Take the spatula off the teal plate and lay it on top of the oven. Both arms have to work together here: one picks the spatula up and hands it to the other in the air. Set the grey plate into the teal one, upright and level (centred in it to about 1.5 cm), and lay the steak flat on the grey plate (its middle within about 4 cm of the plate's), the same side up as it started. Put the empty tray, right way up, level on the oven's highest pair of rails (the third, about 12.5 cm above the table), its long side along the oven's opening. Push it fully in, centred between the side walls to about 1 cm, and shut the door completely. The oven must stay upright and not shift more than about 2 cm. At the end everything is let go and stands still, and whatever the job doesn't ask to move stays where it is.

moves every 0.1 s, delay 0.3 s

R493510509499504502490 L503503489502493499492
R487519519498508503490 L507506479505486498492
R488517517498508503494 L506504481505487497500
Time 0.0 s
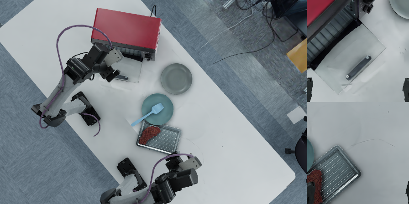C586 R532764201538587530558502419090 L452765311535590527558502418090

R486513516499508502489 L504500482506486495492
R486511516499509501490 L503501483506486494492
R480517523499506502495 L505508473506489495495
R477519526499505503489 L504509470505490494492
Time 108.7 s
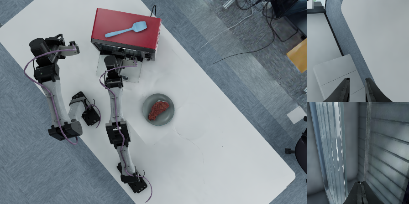C586 R455810343516547587494588454000 L391763343503558582495582442015

R499497499
R499497499
R499497499
R499497499
R499498499
R499498499
R498494489503501500500
R496491479505501501500
R496492467503501501500
R494481465505501501500
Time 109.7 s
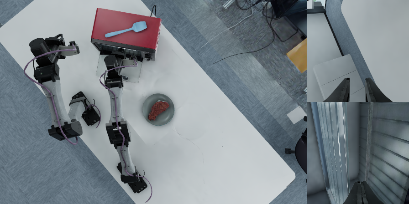C586 R455810343516546587493589454000 L391763343503558582495582442015

R495475464504501502500
R499477463503501502500
R504483464501502502500
R508491462499502502500
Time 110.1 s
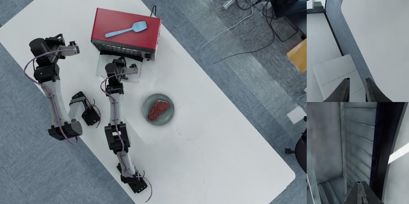C586 R455815332515551585494586449000 L391763343503558582495582442015

R510496461498501502500
R511498461497501501500
R512499462497500502500
R514499462497500502500
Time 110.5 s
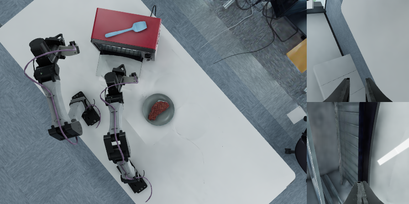C586 R456814317515554583493584446000 L391763343503558582495582442015

R516502463497500502500
R517506464497500502500
R516509465496500502500
R514510469496500502500
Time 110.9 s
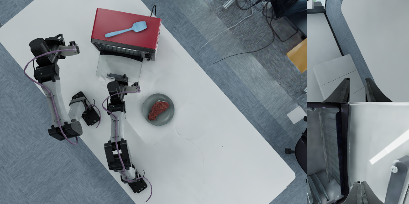C586 R459816305514559579492581441000 L391763343503558582495582442015

R511516480
R508520490
R506522496500500501500
R504524499
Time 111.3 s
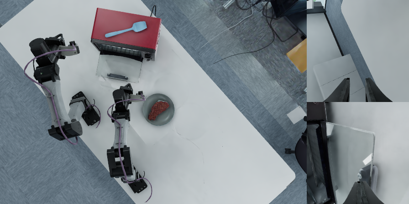C586 R465821293514565575490576436000 L391763343503558582495582442015

R503526498498500500500
R502528496497500499500
R503525495496500499500
R503522496497500499500
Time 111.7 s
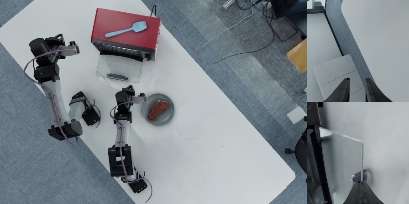C586 R466824293513564576489577437000 L391763343503558582495582442015

R503521495497500499500
R503521495497500499500
R503523494496500499500
R503521494496500499500
